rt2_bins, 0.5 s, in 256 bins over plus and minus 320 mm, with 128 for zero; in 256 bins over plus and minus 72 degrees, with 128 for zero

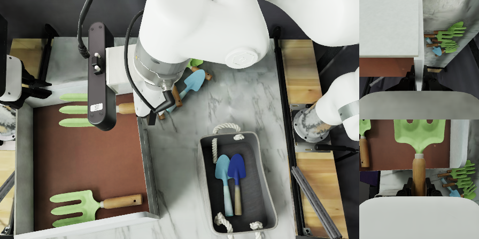R -106 4 459, -4 26 -97, 99 14 0, 21. L -40 244 395, 11 -63 -77, 98 18 0, 11. Camera -333 -72 1007, 34 0 -94, 1 -100 0

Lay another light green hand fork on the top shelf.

0 86 142 102 128 128 130 255 128 128 128 128 128 128 255
